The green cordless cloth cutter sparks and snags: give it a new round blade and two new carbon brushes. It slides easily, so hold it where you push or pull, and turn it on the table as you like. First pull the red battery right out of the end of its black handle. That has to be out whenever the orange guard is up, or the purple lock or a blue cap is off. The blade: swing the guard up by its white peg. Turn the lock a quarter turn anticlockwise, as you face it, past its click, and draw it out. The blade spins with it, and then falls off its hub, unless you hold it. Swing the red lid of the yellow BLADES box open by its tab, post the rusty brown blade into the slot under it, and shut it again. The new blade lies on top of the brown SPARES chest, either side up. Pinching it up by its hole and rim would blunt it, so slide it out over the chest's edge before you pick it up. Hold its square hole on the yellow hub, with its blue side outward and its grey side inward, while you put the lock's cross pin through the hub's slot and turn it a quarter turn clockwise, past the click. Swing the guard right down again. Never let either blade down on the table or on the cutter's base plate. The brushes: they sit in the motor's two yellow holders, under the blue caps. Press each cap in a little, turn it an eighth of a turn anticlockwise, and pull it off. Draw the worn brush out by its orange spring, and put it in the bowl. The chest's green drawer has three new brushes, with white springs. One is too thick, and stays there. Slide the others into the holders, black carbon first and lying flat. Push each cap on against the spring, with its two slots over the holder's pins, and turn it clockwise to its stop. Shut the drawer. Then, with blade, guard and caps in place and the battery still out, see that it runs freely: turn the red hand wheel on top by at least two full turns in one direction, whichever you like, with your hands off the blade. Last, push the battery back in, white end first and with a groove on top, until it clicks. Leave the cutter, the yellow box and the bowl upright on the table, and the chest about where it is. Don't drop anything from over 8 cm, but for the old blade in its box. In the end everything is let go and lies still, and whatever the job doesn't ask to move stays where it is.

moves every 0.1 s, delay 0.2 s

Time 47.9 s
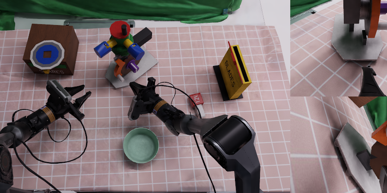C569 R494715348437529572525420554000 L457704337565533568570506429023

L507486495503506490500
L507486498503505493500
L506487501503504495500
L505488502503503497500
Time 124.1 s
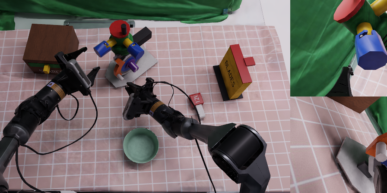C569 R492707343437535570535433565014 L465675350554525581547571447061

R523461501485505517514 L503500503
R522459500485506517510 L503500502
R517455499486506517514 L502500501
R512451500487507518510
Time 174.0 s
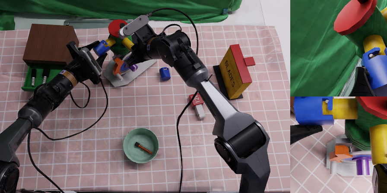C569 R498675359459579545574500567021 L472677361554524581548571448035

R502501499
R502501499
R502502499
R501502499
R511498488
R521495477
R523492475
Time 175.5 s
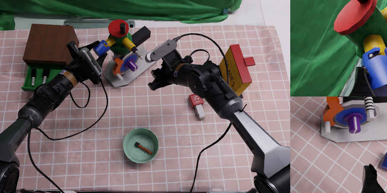C569 R516679341461578549578500562035 L472677361554524581548571448035

R506531522512509509500
R504532523513510509505
R503536523514511509505
R502533520512510508500
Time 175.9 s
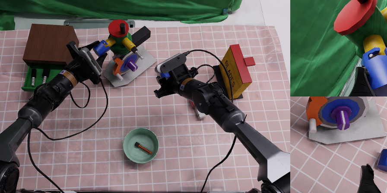C569 R520689343460569560584500555041 L472677361554524581548571448035

R505533512512512508506
R508535506512514507506
R509530503511513505500
R510528505511514504506
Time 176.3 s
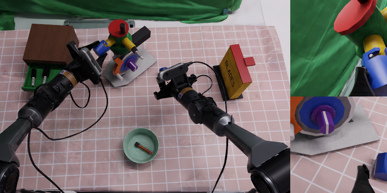C569 R522702348463558573590501545049 L472677361554524581548571448035

R509525506511513503506
R508523506510513503500
R507515505507509502500
R505512506506507502500
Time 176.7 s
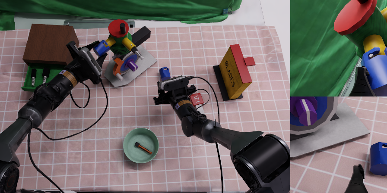C569 R525712348472548583595499532056 L472677361554524581548571448035

R504511507506506502500
R503512506506506502500
R502511505506506501500
R502509505505505501500
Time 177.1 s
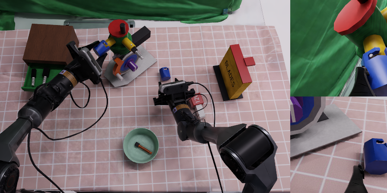C569 R526716350478542588597499524056 L472677361554524581548571448035

R502507506505505501500
R502506507505505502500
R500505507506504502500
R500502506505503502500
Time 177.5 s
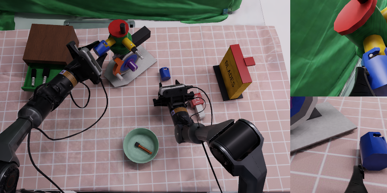C569 R527720351483538591598498520056 L472677361554524581548571448035

R499499505503502501500
R499497504
R499497503
R499498503
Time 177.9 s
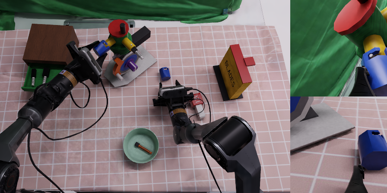C569 R527722352484535592598498517056 L472677361554524581548571448035

R499498503
R499498502
hold
hold
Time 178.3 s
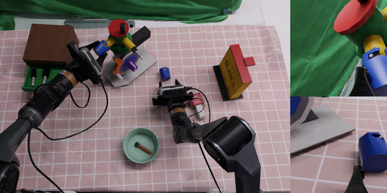C569 R527721352484535592599499517056 L472677361554524581548571448035

hold
hold
hold
hold
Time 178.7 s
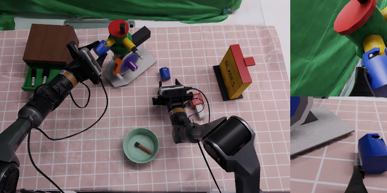C569 R527721352485534593599499516056 L472677361554524581548571448035

R498503511
R495507521
R494509527
R496511526
R498510521
R499507512
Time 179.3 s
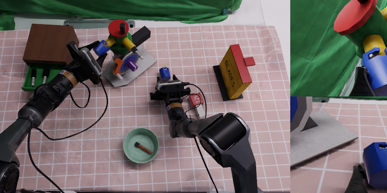C569 R525722359485532593599500515056 L472677361554524581548571448035

R500505505
R501504502
R501503501
R501503501
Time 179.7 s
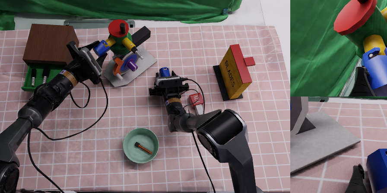C569 R524724363485533593599500515056 L472677361554524581548571448035

R501503501
R501502500500499499460
R501501500500499499460
R501501500500499500460
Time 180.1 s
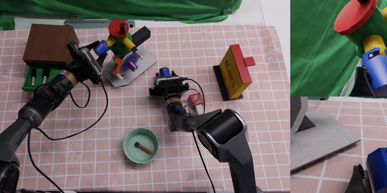C569 R525725363485534593599500516049 L472677361554524581548571448035

R501500500500500500466
R500500499500500500466
R500501499500500500466
hold
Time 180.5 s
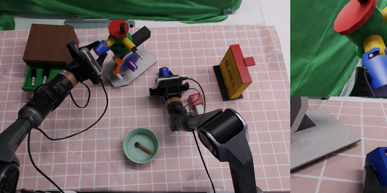C569 R525725363484534593599499517035 L472677361554524581548571448035

hold
R501487499
R502474498
R501477498
R502485499
R502495499
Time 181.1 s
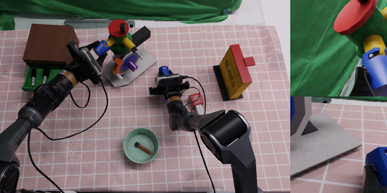C569 R524721363483533593598499518035 L472677361554524581548571448035

R502499498
R502498499
R502497499
R502498499
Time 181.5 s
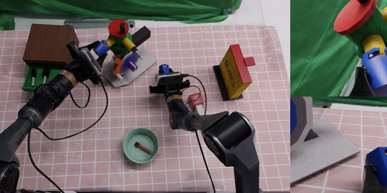C569 R524719363484534593598499518035 L472677361554524581548571448035

hold
hold
hold
hold
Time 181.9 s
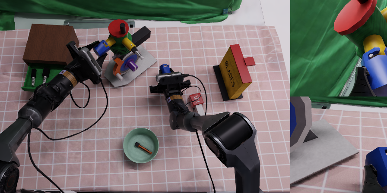C569 R525718363484534593598499517035 L472677361554524581548571448035

R496489494503496494490 L499500500500502500490
R492478487506492488490 L499500500500504500490
R489469483508488483490 L500500500500507499490
R486466481508487481490 L500500500500507499490
R485464481508486480490 L500500500500508500490
R485463480508485480490 L500500500500507500490
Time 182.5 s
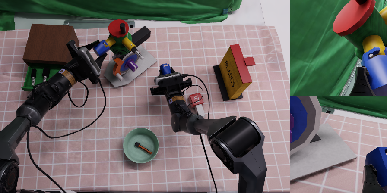C569 R524711360481531593596486524035 L472677361557524579545571446035

R487463478508485480490 L500500500500507500490
R488463477508485480490 L500500499500507499490
R488465477509485480490 L501500499500505499490
R488467477510485480490 L501500499500503500490
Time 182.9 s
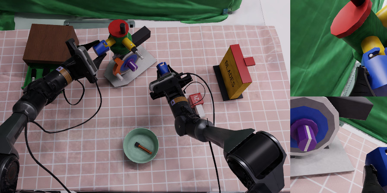C569 R521698354474528592586464536035 L472677361563524574541571442035

R485469480510486480490
R482470484511486480490
R478469490511486481490
R475467495511487482490
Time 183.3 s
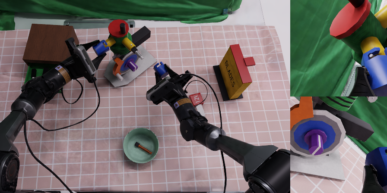C569 R518687347465525590570443543035 L472677361565524572540570441035

R474473503509490488490
R476482509506493494490
R480491513502497499490
R481496514
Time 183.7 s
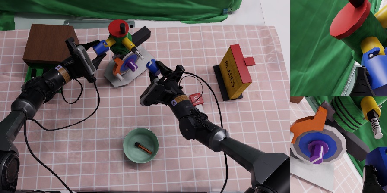C569 R512679346458524588552427545035 L472677361565524572540570441035

R481497514
R482497514
R484497512
R488498508
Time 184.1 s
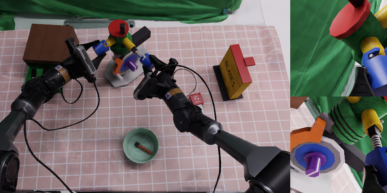C569 R507677350457524587550426545035 L472677361565524572540570441035

R489498506
R488497506
R487497507
R488497508
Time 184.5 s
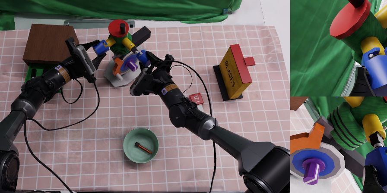C569 R505677353457524587549426545035 L472677361565524572540570441035

R488497508
R489498506
R492498504
R493498502
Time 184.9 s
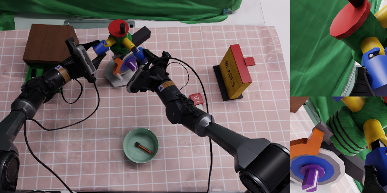C569 R503677355457524587550426545035 L472677361565524572540570441035

R494498502
R494498501
R494498501
R495498501
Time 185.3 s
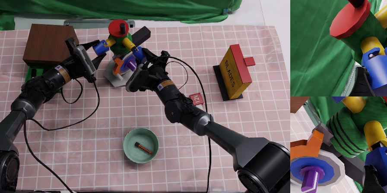C569 R502677356457524587549426545035 L472677361565524572540570441035

R497499501
hold
hold
hold
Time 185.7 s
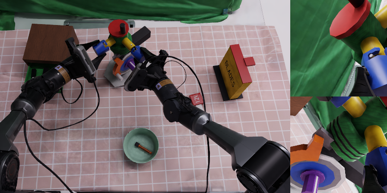C569 R501677356456523587550426545035 L472677361565524572540570441035

R498499501
R496499503
R494499504
R494500505501500500490
R494500506
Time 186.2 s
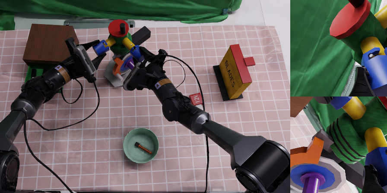C569 R500676357456523587550426545035 L472677361565524572540570441035

R495500506
R494499507 L501500499
R494499507 L502500497
R493499507 L502500497
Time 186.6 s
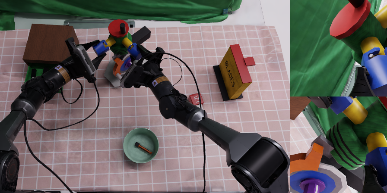C569 R498676359456523587551427545035 L472677361565524572540570441035

R493499508 L503500496
R495499506 L504500495
R496499504 L505500494
R497499503 L505500494
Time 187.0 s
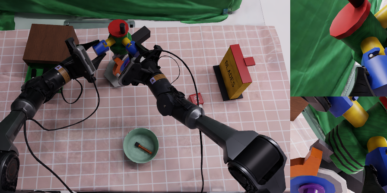C569 R497676360456523587551427545035 L471677361565524572540570441035

R498499502 L506500494
R499499502496500505490 L506500494
R499498503492500510490 L506500494
R499498503488499515490 L506500494
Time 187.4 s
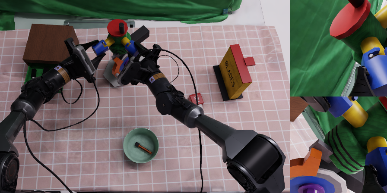C569 R496676361456523587552427546035 L471677361564524573541570442035

R499498502486498516490 L507500494
R499498501486498516490 L507500494
R499498501486498515490 L508500494
R499498501486499515490 L508500494
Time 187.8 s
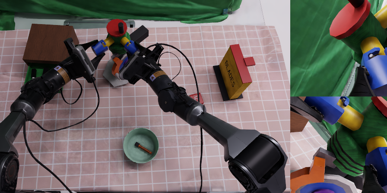C569 R496677361452527583562444554035 L471677361563524574541570442035

R499498501486499515490 L508501494
R499498501487498516490 L508500494
R499498500487498516490 L508500494
R499499500486498516490 L508500494
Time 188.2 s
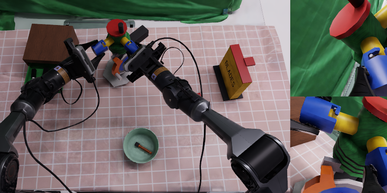C569 R496677361446532578571466562035 L471677361563524574541570442035

R499500500486498515490 L508500494
R499500500486498515490 L508500494
R499499501486498515490 L508501494
R499499501491498511490 L508500494
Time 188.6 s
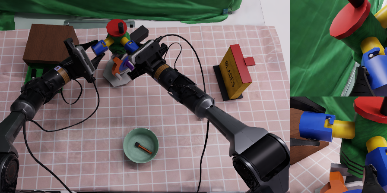C569 R496677361441534573575490566035 L471677361563524574541570442035

R499499501496499506490 L508500494
R501499499 L508500494
R503499496501500501490 L508500494
R503499496 L508500494
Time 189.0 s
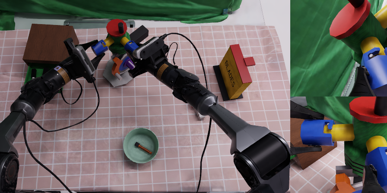C569 R496677360437534570575502566035 L471677361563524574541570442035

R505500495501500500490 L506500496
R506500493502500499490 L505500498
R505500494 L505500498
R505500495 L503500500
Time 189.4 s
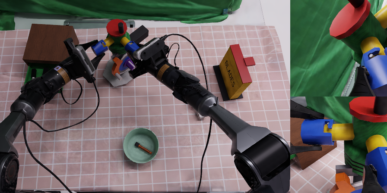C569 R496677360437534570575502566035 L471677361563524574541570442035

R504500496 L501500502
R503500496 L501500502
R503500497 L501500502
R503500497
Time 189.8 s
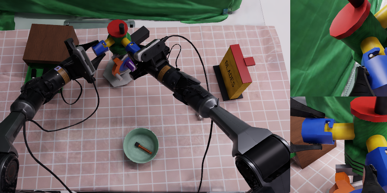C569 R496677359437533570575501566035 L471677361564524573540571442035

R503500497 L500500502
R502500498 L500500502
L500500503
L499500503
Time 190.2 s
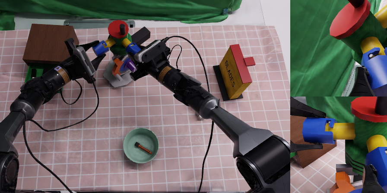C569 R497677358437533570575501566035 L472677360565524572539571441035

L499500503
L499500502
L498500501
hold
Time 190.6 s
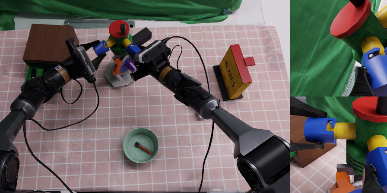C569 R497677358437533570575501566035 L472677361566524572539571441035

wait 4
R500500500500497499490 L501500501500498500490
R499500500500495499490 L503500501500496500490
R498500499500494499490 L504500502500494500490
R496500499501493499490 L504500502500493500490
R495500498501493499490 L504500501501493501490
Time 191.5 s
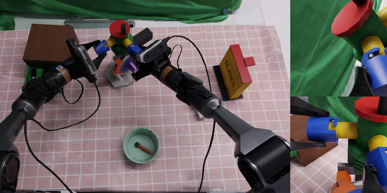C569 R498677358436534569573501568035 L472677361564524573541570442035

R493500497501492499490 L504500501501492501490
R492500497501494500490 L503500500500495501490
R491499497501495500490 L501500500500497501490
R490499497501496500490 L499500501494499496490
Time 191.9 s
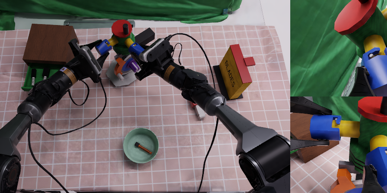C569 R499677359433534566570500571035 L474677362559523578545570445035

R490499497500496501490 L499501501488499491490
R490499497500496501490 L499500501484499487490
R490499497501497501490 L499500501482500485490
R491499497 L500500501481500484490
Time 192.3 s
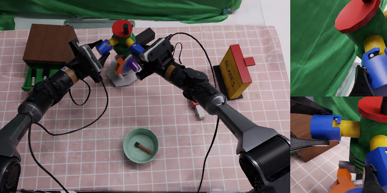C569 R499677359433534565570500572035 L474677362559526577549563441035

R491499497 L500500500481501484490
R492499497 L501500500481501484490
R492499496 L501500500482501484490
R492499496 L501500500482501484490
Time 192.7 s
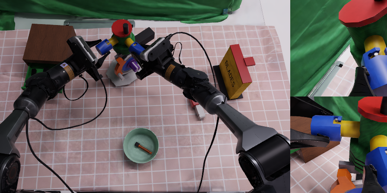C569 R499677359432534565569500572035 L474677362563531571559540430035

R493499496 L501499499482501484490
R493499496 L501499499481501484490
R494499496 L501499500481501484490
R494499496 L501499501488501490490
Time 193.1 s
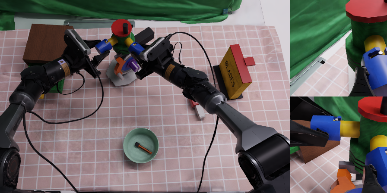C569 R499677359432534565569500572035 L474677362569533565564514425035

R494499496 L502499501494501495490
R494499496 L499499498
R494499496 L496499496
R494500496 L496499496
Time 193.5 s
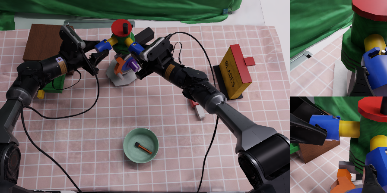C569 R499677359432534565569500572035 L473677361572534560565496424035

R495500497 L495499494
R497499498 L494499493
R498499498 L493499492
R500499500 L495499493
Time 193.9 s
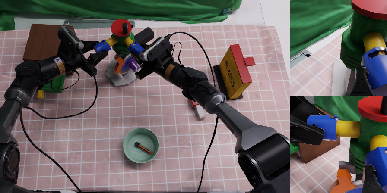C569 R499677359432533565569499572035 L472677361573534560565496424035

R502499501 L498499495
R502499501 L499499496
L499499496
L499499496
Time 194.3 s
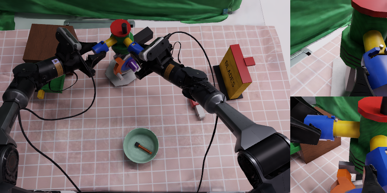C569 R498677359431533565568499573035 L471677360573534560565495424035

R502499500 L500499496
R502499500 L500499496
L500499497
L501499498
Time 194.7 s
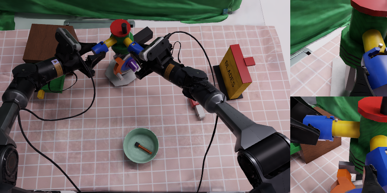C569 R498677359431533564568499573035 L471677360573534560565495424035

hold
hold
hold
hold
